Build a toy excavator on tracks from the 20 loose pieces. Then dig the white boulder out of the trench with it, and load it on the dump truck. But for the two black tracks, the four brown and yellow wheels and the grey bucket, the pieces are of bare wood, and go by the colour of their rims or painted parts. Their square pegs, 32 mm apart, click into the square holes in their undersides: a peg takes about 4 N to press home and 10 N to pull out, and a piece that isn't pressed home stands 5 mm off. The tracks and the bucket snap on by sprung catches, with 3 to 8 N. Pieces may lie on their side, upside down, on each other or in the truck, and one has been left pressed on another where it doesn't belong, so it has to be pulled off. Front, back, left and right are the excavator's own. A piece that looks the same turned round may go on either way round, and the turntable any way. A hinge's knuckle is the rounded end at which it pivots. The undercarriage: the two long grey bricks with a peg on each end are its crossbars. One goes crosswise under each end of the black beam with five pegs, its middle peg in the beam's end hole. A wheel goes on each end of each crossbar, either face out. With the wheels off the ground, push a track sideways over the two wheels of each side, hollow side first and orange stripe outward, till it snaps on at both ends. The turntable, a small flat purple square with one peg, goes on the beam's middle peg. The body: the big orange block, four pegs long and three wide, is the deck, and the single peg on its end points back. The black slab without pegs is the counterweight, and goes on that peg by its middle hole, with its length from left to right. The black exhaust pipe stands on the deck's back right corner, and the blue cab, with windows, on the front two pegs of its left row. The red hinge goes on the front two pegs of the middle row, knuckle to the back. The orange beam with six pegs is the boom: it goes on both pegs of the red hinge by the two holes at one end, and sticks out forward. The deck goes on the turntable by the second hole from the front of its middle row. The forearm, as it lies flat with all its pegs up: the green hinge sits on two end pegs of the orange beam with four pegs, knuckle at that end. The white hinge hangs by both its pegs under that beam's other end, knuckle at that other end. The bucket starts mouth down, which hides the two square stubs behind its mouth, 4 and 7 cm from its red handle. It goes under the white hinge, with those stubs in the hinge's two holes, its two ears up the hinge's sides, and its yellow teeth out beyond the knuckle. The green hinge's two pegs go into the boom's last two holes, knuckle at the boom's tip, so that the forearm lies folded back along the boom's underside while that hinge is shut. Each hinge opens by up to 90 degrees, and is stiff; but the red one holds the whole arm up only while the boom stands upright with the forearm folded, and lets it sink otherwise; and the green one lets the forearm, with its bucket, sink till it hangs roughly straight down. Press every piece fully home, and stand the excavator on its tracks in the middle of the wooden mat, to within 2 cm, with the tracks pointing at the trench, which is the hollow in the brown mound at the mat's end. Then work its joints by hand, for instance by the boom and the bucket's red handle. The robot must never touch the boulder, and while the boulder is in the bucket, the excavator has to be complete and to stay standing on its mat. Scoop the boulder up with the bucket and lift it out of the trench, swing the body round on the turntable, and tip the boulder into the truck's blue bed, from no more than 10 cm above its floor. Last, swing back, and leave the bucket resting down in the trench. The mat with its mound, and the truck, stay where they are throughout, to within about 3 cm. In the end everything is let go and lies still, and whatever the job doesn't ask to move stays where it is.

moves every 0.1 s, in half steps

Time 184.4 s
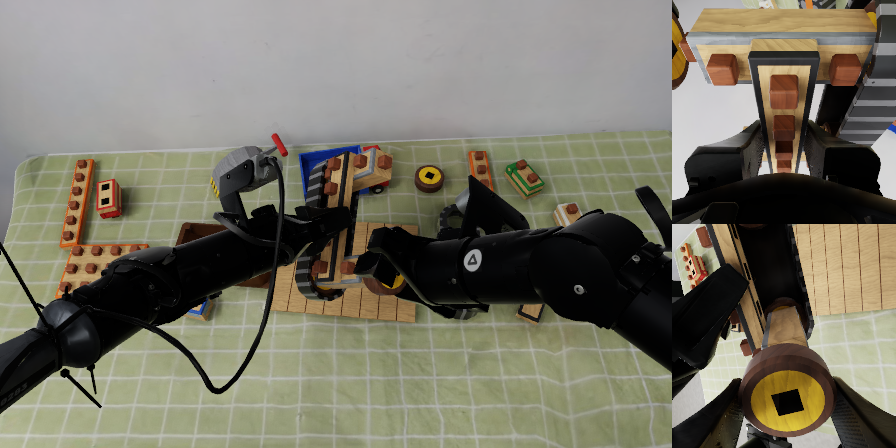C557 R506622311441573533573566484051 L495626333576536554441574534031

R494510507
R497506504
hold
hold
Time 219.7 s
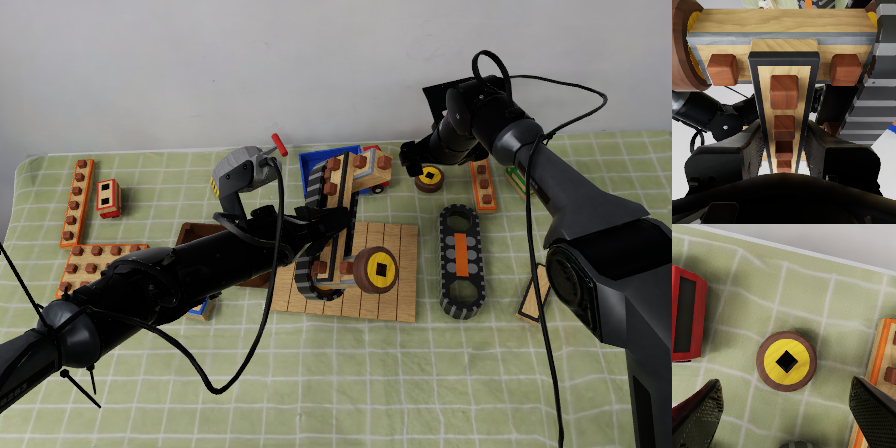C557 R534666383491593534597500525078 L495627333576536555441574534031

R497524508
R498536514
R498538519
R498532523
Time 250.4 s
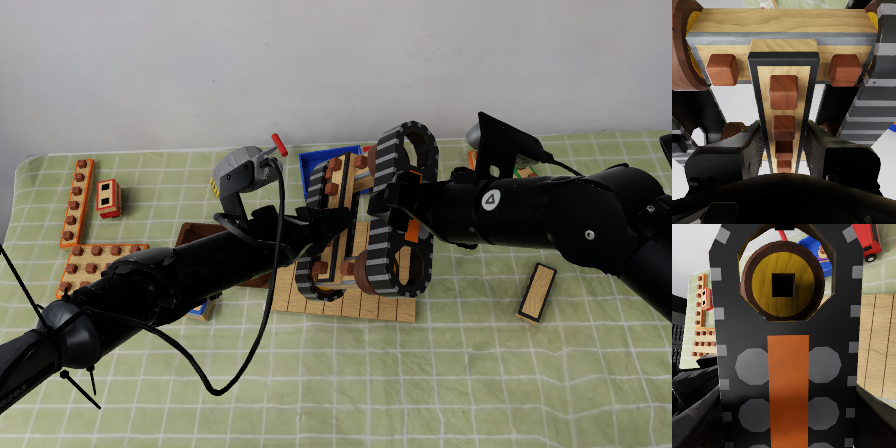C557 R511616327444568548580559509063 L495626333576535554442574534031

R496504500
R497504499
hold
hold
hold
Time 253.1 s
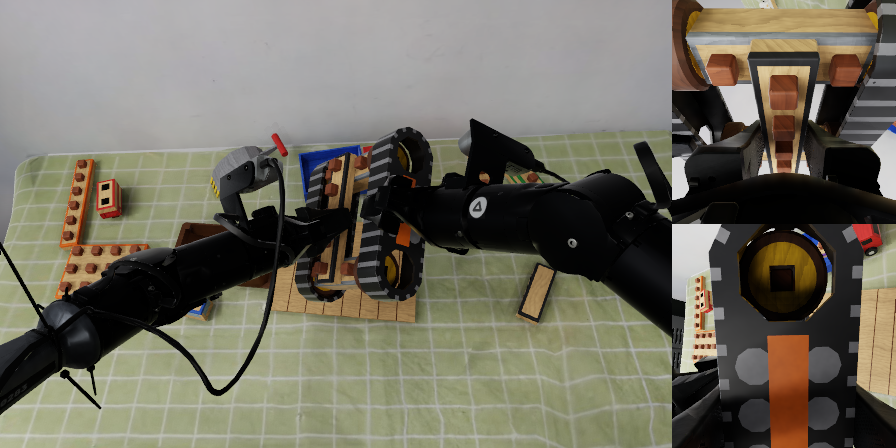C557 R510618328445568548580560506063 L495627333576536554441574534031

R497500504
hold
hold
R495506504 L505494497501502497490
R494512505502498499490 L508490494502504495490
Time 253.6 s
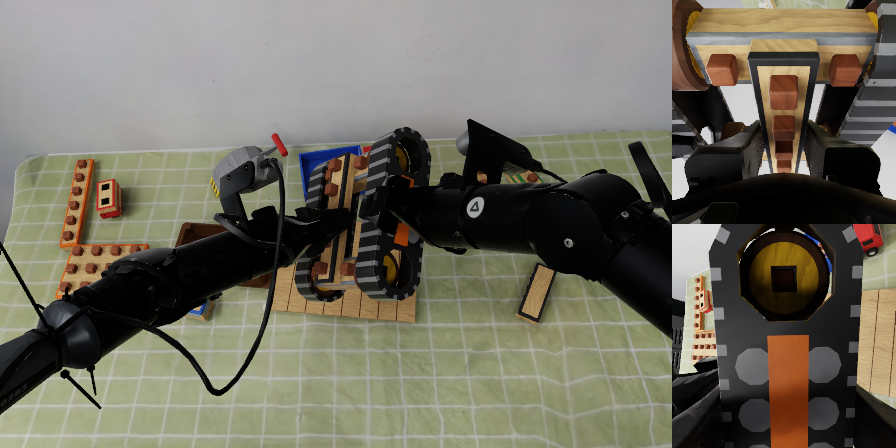C557 R509618328445568548580560506063 L495627333576536554441573534031

R492516506 L514482491504506494490
R490520507 L519474489504508489490
R487526506499498498490 L526464481505512487490
R486532507496498497490 L533452476506514484490
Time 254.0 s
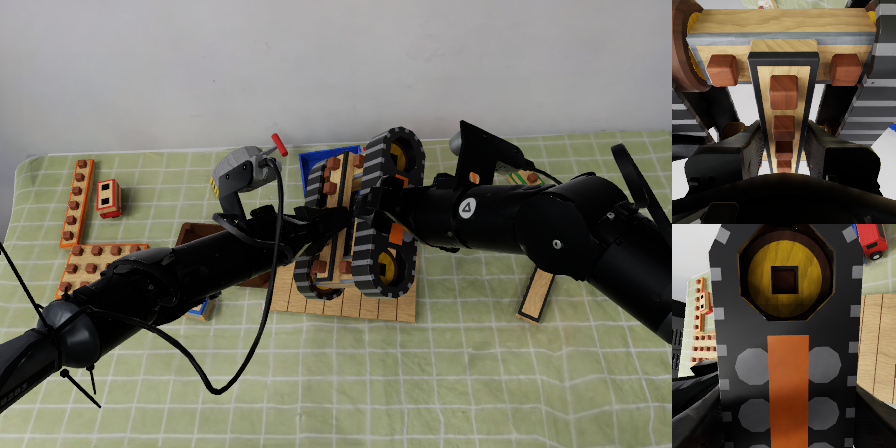C557 R507620329445568549580560507063 L495626333577535554442573535031

R486536504494498496490 L537444471507518481490
R491536504494498496490 L537438471509518481490
R494530501494498496490 L534442473509516482490
R497528499494500496490 L534442473510516484490
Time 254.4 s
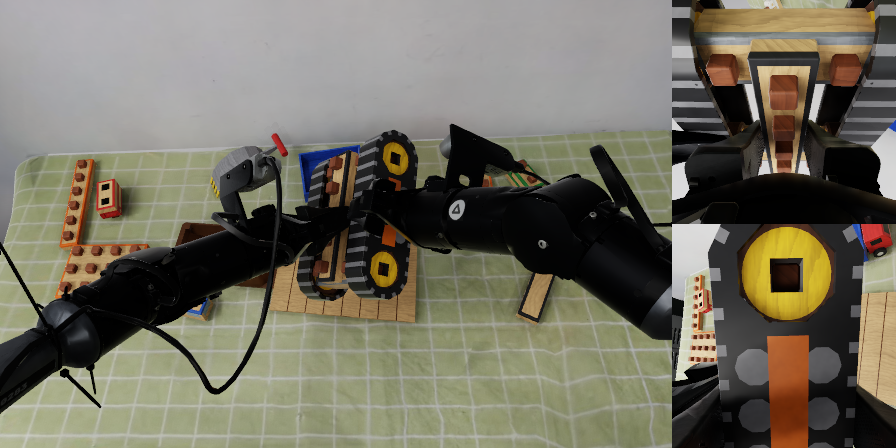C557 R506621330445568548580560507063 L496626333577534554443575535031

R499528498494500496490 L536442472510516484490
R499528498494500496490 L536442472510518484490
R499522498495500498490 L527456478507514488490
R500518500 L521468484505510491490
R500514500497500499490 L515478489504508494490
R500512500 L511486490503506496490
R500512500 L508490494503504496490
R500510500 L506494495502504499490
R500508500499500498490 L505498496
R502506499 L502500499500500500490
R504504498 L498504501499498503490
R505500497 L495508503
R506500499 L495508503
R505502497 L495508503
R503500496 L495506503
R503502496 L495506503
R503500496 L495506503
R503500496 L495508503
R503500496 L495506503
R503502496 L496506502
R503502496 L498506501
L498506501
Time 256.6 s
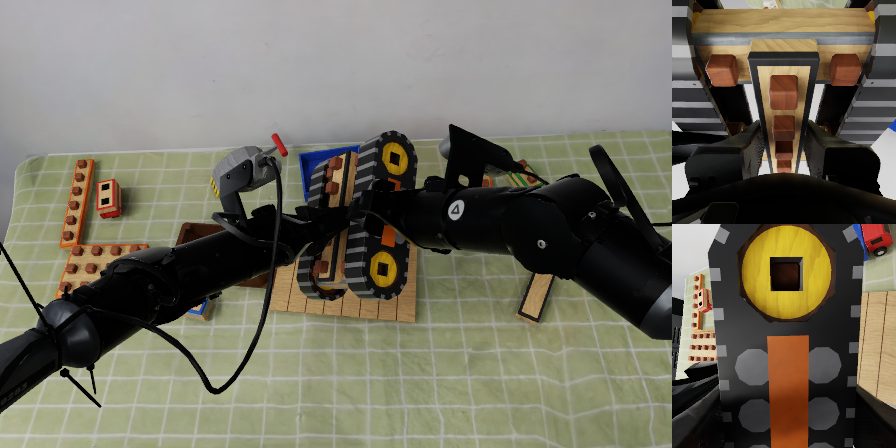C557 R506621330445568548580560507063 L496626333577534554443574535031

L498506501
L498506501
L498504501
L498504501
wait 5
R500500500501500502516 L494496516507496506490
R500500500501500502516 L490492531512492507490
R510486493500502500510 L478484557520484515490
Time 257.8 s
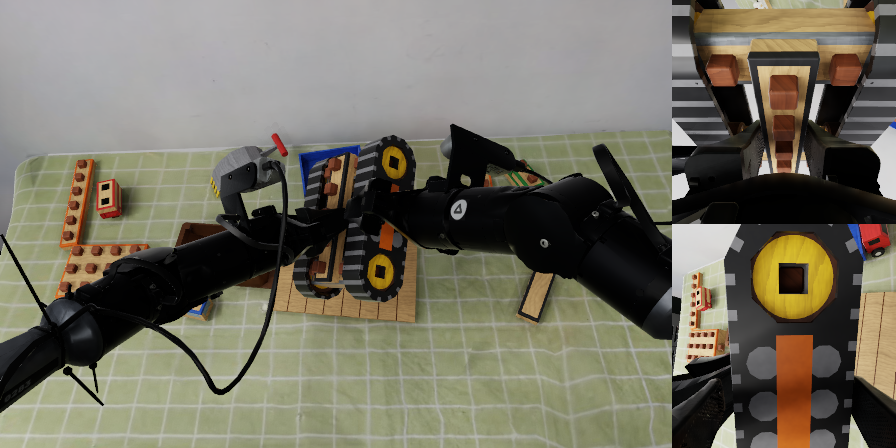C557 R507621329445568548580559508077 L494628335575537556438569537031

R517474483 L471468575527478516490
R529480482506502495500 L465456585529474520490
R539490489517500490500 L462456584531474523490
R536520501527494483500 L459460579525476526490
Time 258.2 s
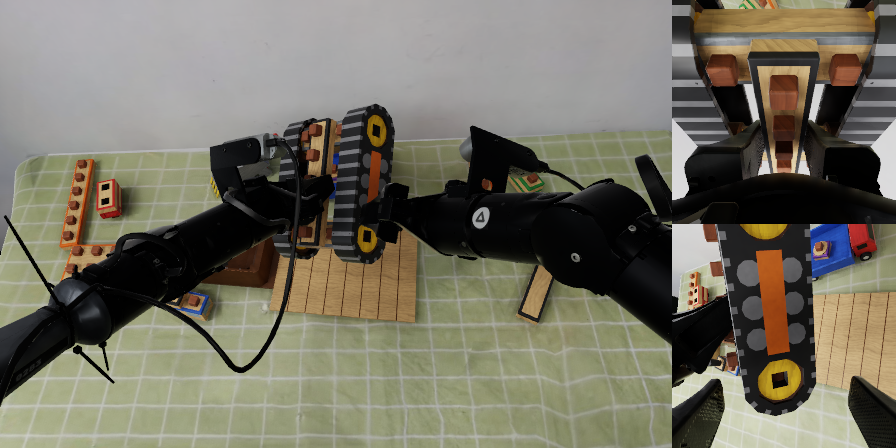C557 R512619326447569550583555511077 L488625347561537570424552539031

R527542511535490479500 L458464575522476529490
R517548518538486478500 L457468569519478531490
R512546516541484479500 L455470565518480534490
R507540510543480478500 L456476556512482536490
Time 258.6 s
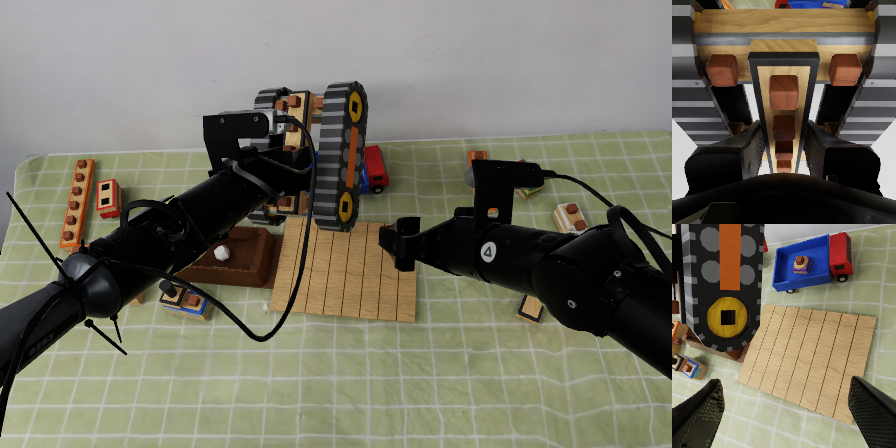C557 R517629327453567558588540526077 L481624358544542579411530534031

R504536503543478480500 L457478551509484538490
R497532495542474481500 L462486542503490539490
R494530487540472481500 L466490536498494538490
R491528480539470484500 L474500525492502539490
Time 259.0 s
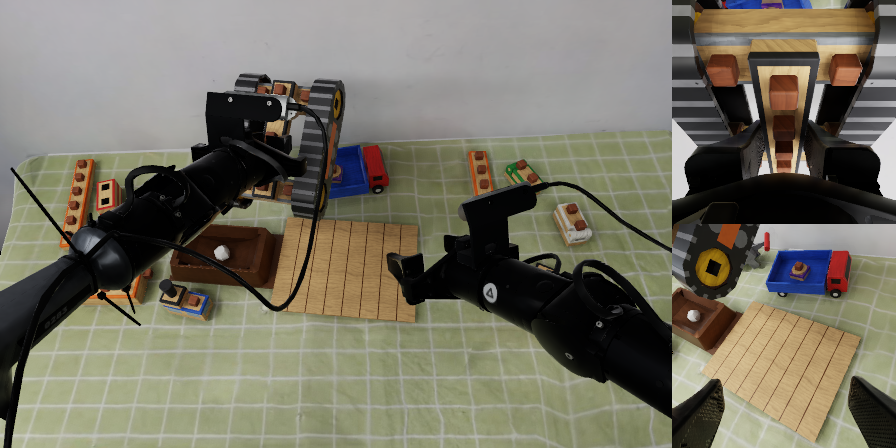C557 R519637326453561564587521544077 L474626365528552581405507529031

R487528473539470484500 L482506517488506536490
R486526465538468487500 L493512508485512534490
R484522461538468487500 L498514505485516534490
R488508475526480494500 L506516499485522529490
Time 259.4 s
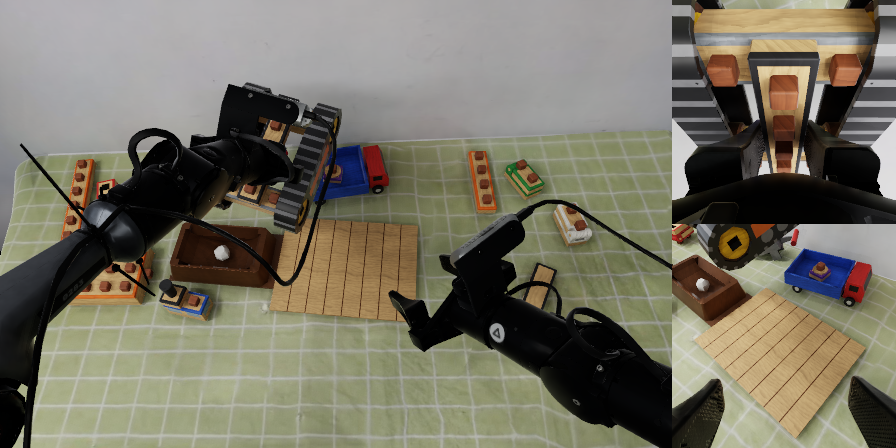C557 R519643320447555565579503561077 L471632365521567571408489537031

R489496490516490501500 L511516495483524525490
R488490499509496505500 L518518492483528521490
R489490501507498506500 L521518488482530519490
R491492500504498505500 L525520486483532517490
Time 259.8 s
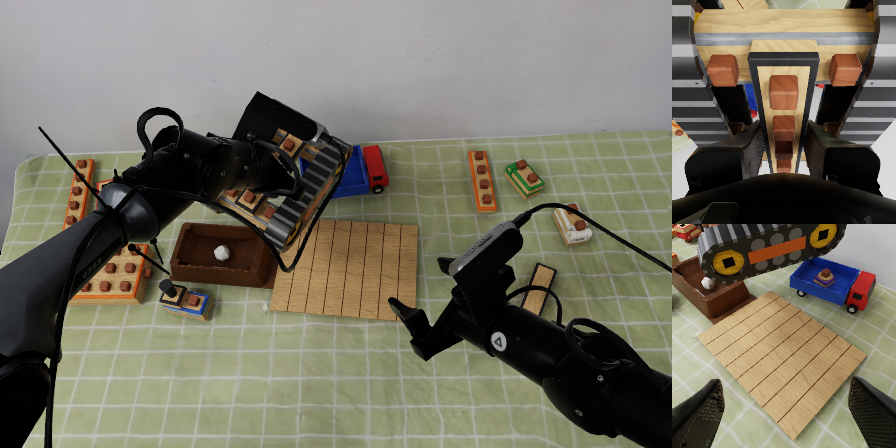C557 R518643319446552566577499564077 L473639363521579558418482554031

R491492500503498505500 L527520483484534514490
R493494499 L529520482485536511490
R495496498 L533520480485538509490
L535522479486540507490
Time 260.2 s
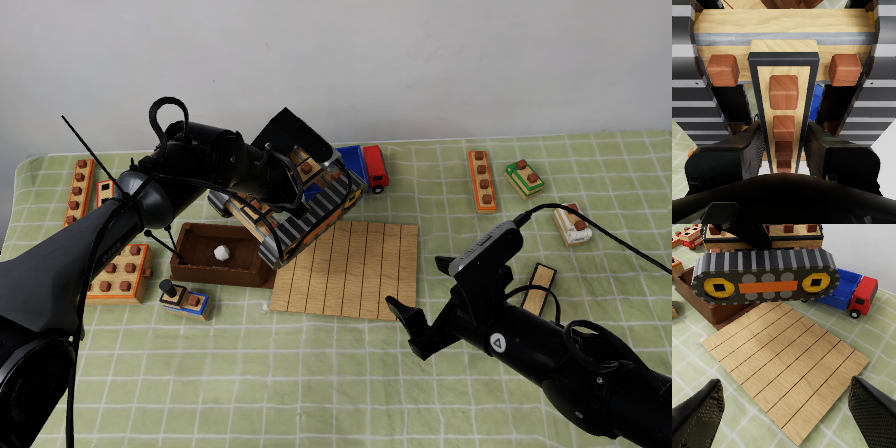C557 R517642319445551566577500564077 L477645359525586543434483573031

L536522477485540505490
L536522474486540502490
L536520474487540500490
L538518473488542497490
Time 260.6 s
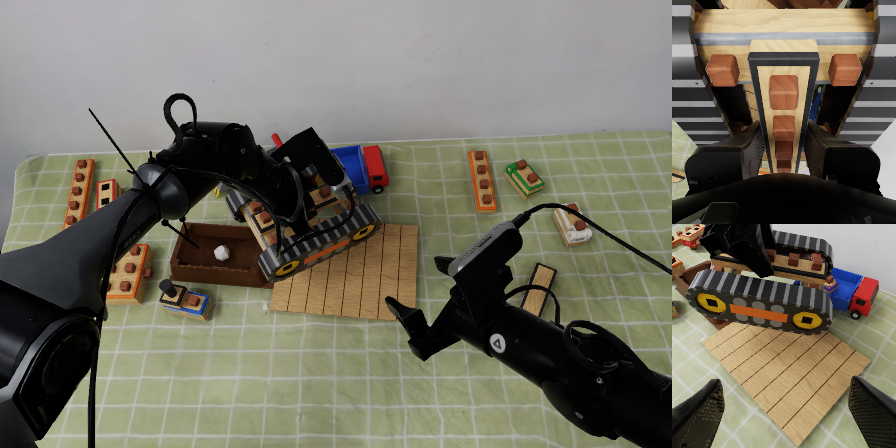C557 R517642319444551566576500564077 L482652354532591528454489588031

L539518471487542495490
L541514470488542493490
L542512467489542490490
L542508467490544487490
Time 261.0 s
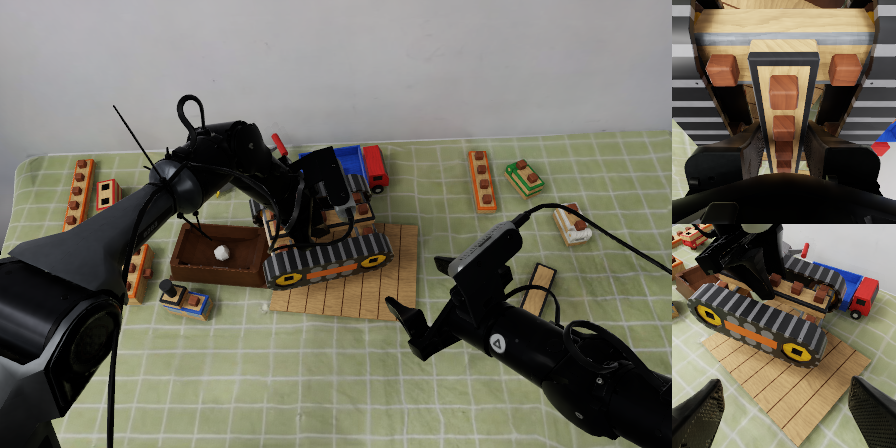C557 R517642319444551566576500564077 L488657350539591513478496597031

L542506467491544485490
L530498475492528488490
L528494476492526488490
L528492476492524488490
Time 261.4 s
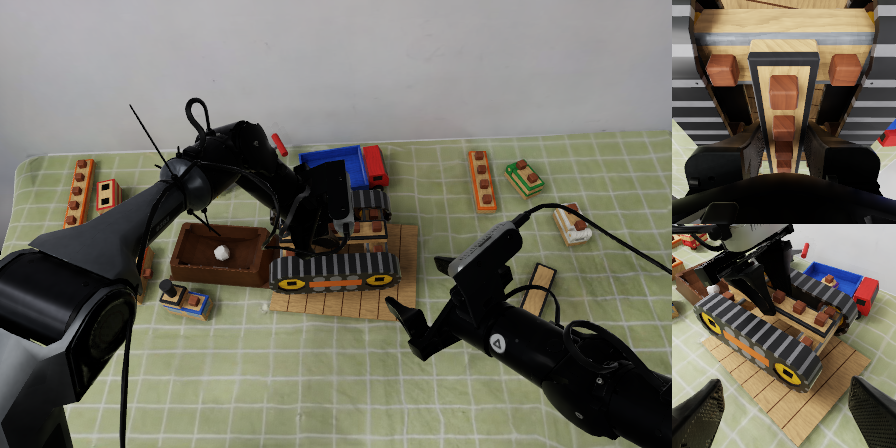C557 R517642319444551566576500564077 L492659347545589503497498600031

L528492476494524487490
L523496478493516490490
L518500483494510492490
L516502486494506492490
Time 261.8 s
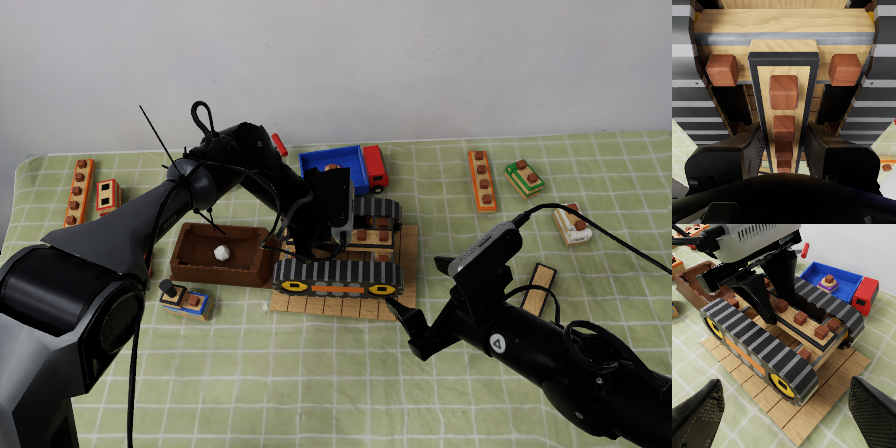C557 R517642319444551566576500564077 L494661346548588498507499600031

L514502487494504492490
L512504488495502494490
L509504487493500494490
L507500488494500496490
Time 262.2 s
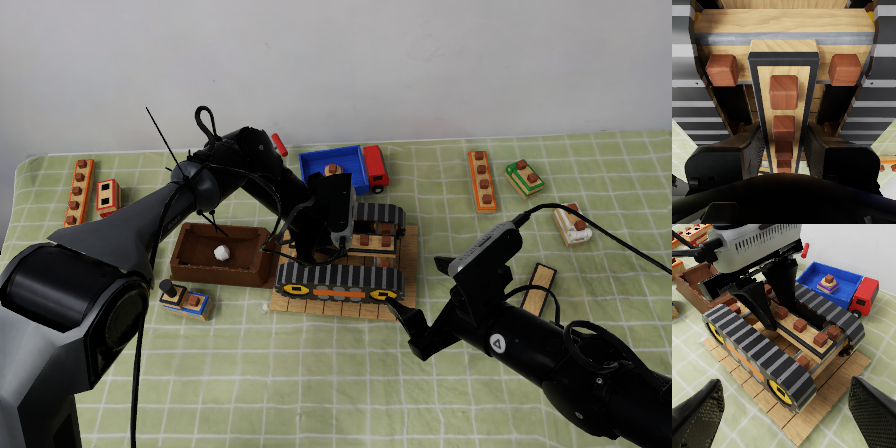C557 R517642319444551566576500564077 L495663345549587496510499600031

L508496489494498496490
L508492489494498496490
L508492489494498496490
L508492489494498496490
L508492489494498496490
L507492492496498495490
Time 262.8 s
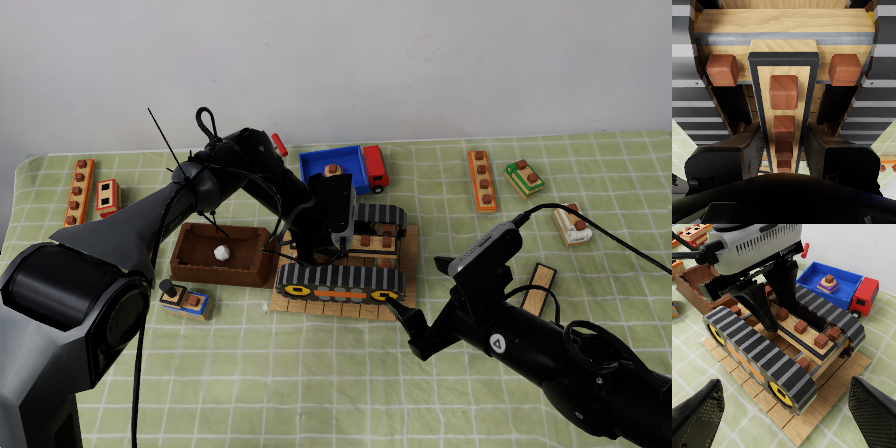C557 R517642319444551566576500564077 L495663345550587495510500600031

L505492496
L502494495
L500496496
L500498496
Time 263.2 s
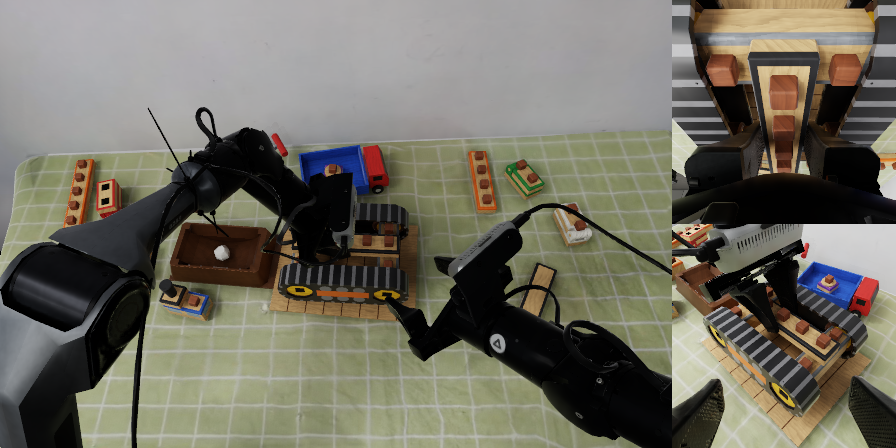C557 R517642319444551566576500564077 L496663344551586495509501600031

L498498496
hold
hold
hold
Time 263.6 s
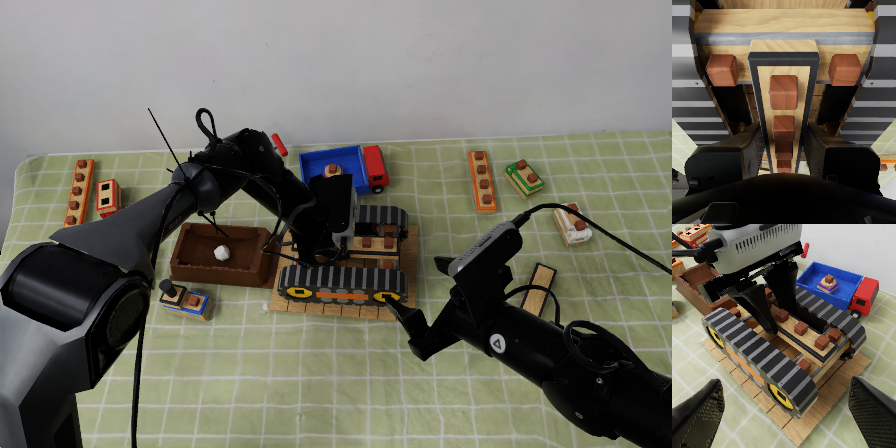C557 R517642319444551566576500564077 L496663344551586494509501600031

hold
hold
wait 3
L501502502500498500490
L499506503500496500490
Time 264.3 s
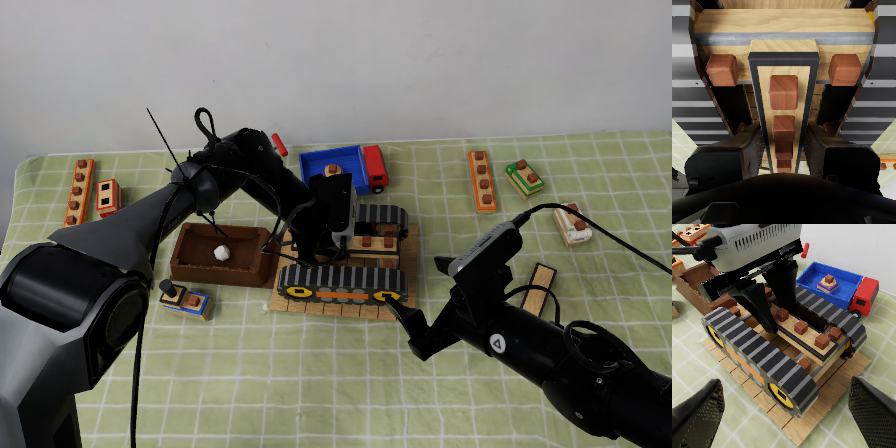C557 R517642319444551566576500564077 L496662344551586494509501600031

L500510504503494501490
L501514506504492500490
L500516509504494500490
L502516510
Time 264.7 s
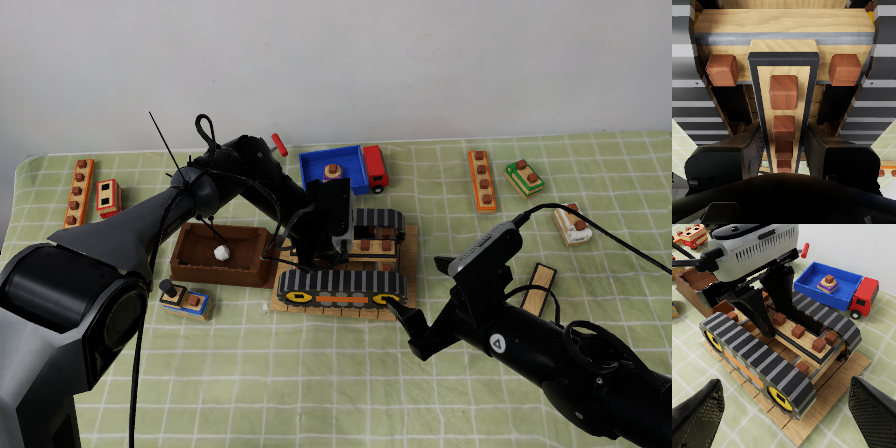C557 R517642319444551566576500564077 L495664343551586496506502600031

L504514509
L503518507
L504516505
L502516504
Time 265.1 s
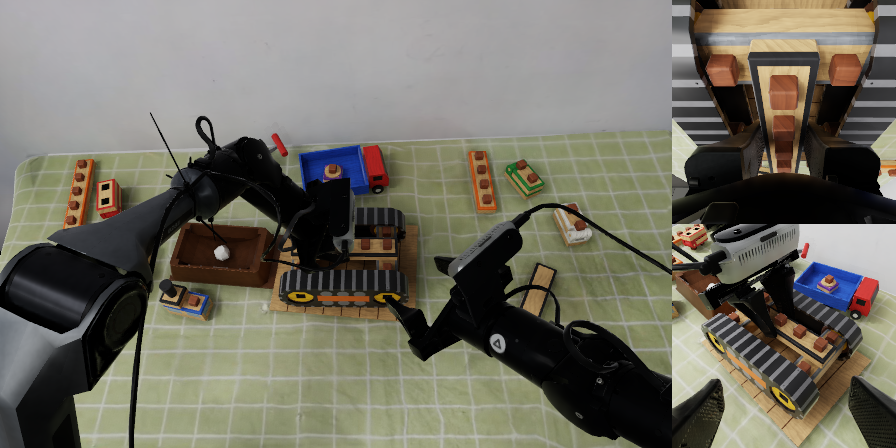C557 R517642319444551566576500564077 L495665344552586496505501600031

L502514504
L502514504
L502512504
L502512504
L502510504
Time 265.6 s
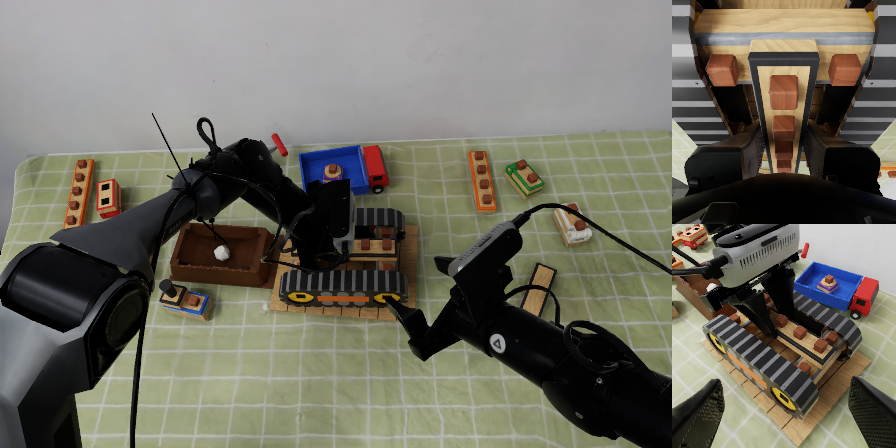C557 R517642319444551566576500564077 L495666344551586497505501600031

L501508502
L501504502
hold
hold
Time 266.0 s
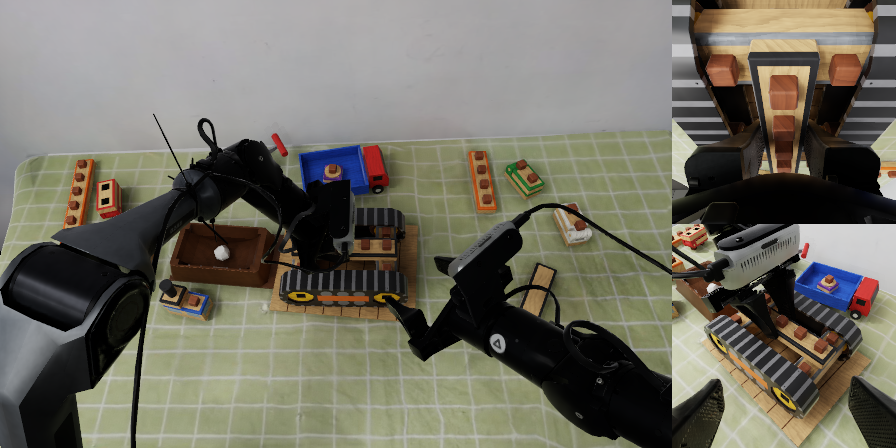C557 R517642319444551566576500564077 L495666344551586497505500600031

hold
L500502500500500500515
L500502500500500500515
L500502500500500500511
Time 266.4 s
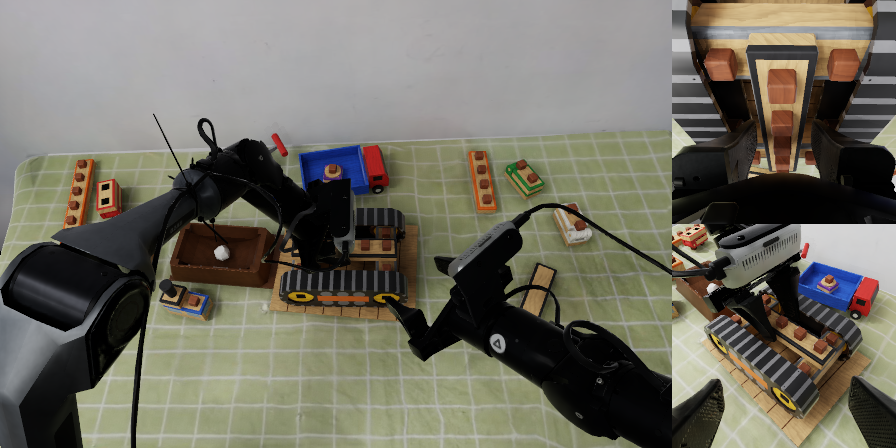C557 R517642319444551566576500564077 L496666345552585498505500600044

L497504499
L496504497
L496504497
L488488499
L479470499
L468454502496492506500
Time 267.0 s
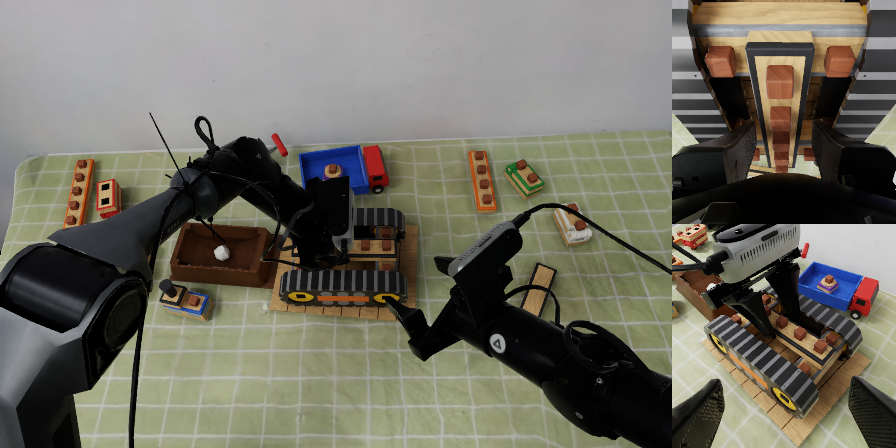C557 R517642319444551566576500564077 L495664345552585498504499600045

L457444507494484511500
L459454512492474517512
L464468517491466519512
L470484521492460521506
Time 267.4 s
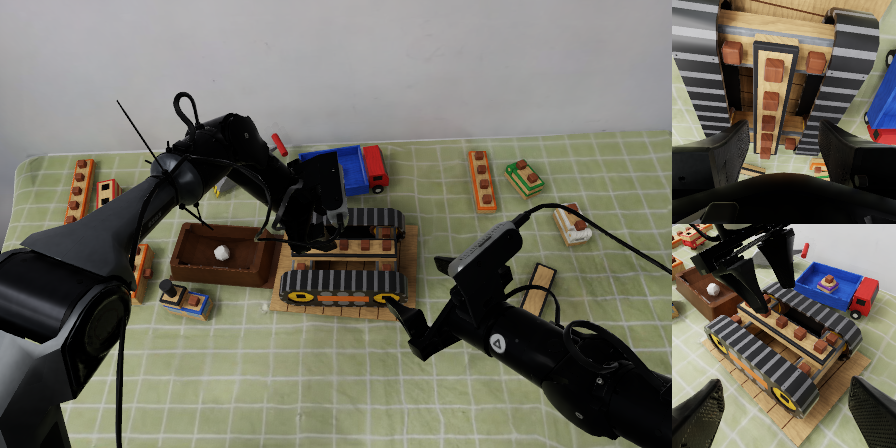C557 R517642319444551566576500564077 L490657349545589504489502599057

L473492522492458521500
L475496523496458520500
L479500525498458519500
L480504527500456515500
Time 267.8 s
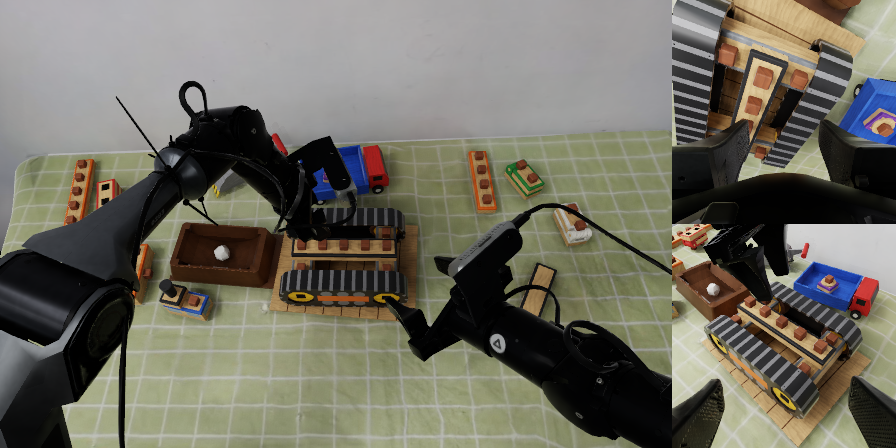C557 R517642319444551566576500564077 L486656352534593511466502594057

L481506531502456514500
L484508536506454513500
L487508539508454512500
L488510541509454509500
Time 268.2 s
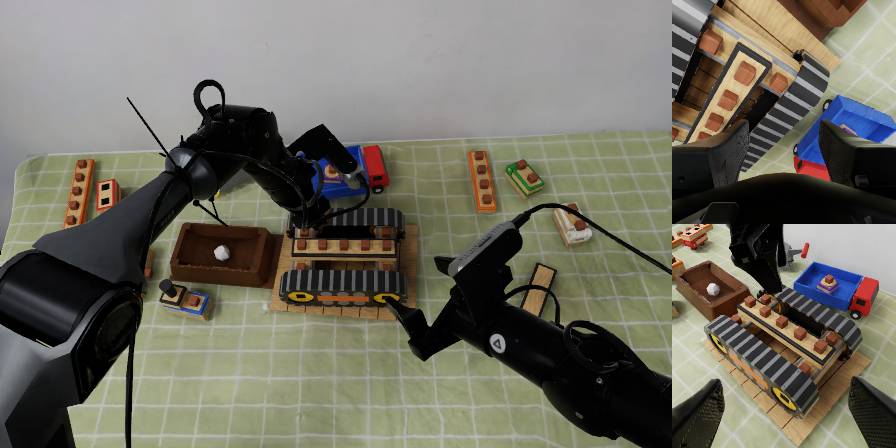C557 R517642319444551566576500564077 L484656358524595520443496582057

L488510541510456507500
L491508542512456503500
L493506543516456501500
L499502545517456499500
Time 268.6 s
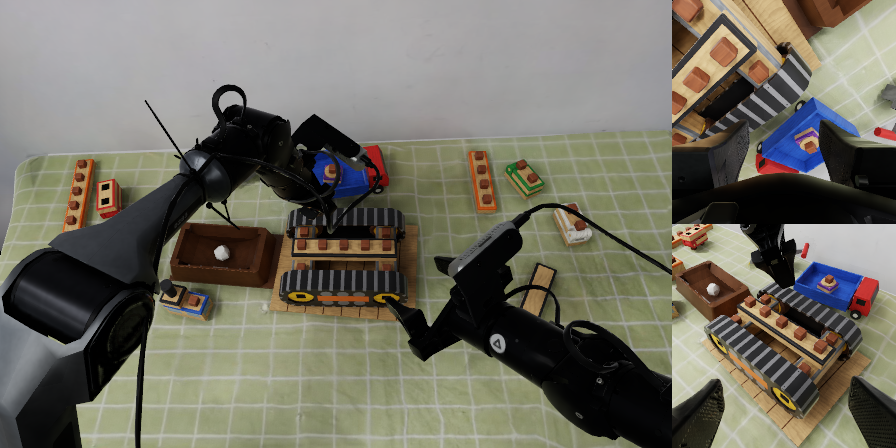C557 R517642319444551566576500564077 L482657364516594531425491565057

L500502547519456498500
L501502546520458495500
L503500545521458493500
L510500544522460490500
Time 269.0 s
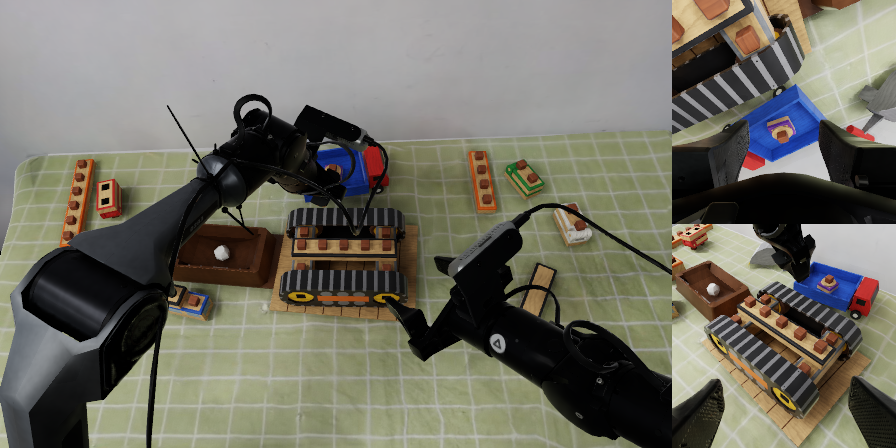C557 R517642319444551566576500564077 L483657370509590543411488544057

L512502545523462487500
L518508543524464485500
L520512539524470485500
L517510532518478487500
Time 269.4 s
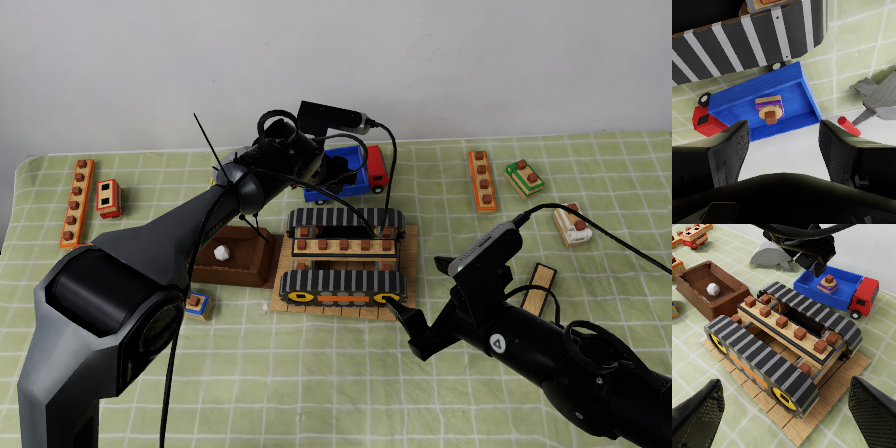C557 R517642319444551566576500564077 L485658377506583556403491524057

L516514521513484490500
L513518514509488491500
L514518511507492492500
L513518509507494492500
